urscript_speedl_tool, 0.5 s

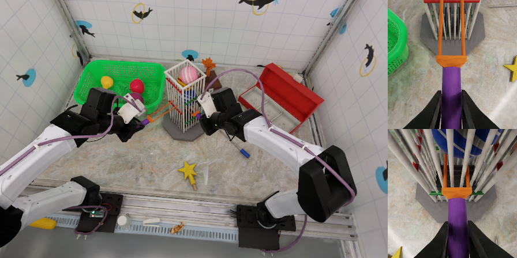R 51 681 456, -43 74 51, 77 1 64, 17. L -172 651 410, 52 73 44, 64 2 -77, 18. Camera 829, 2 85 52, 100 -2 0

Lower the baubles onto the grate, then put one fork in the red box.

speedl(in_tool([0.000, 0.000, -0.001, 0.00, 0.00, 0.00]), a=5) # right
rq_move(255) # right
speedl(in_tool([-0.082, -0.023, -0.031, 0.22, 0.26, -0.05]), a=5) # left
rq_move(254) # left
